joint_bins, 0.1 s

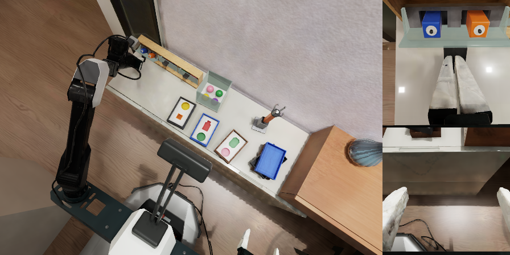R joints -3 0 0 1 0 2, 143 -340 160, 82 -3 -56, -6 -100 -2, 101. L joints 20 117 -91 -13 -23 7, 567 459 44, 70 -6 -72, -8 -100 0, 4. Camera 203 -33 888, 22 13 -97, 50 -87 0

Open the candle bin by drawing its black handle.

128 128 128 128 128 128 255 129 124 134 126 127 128 11
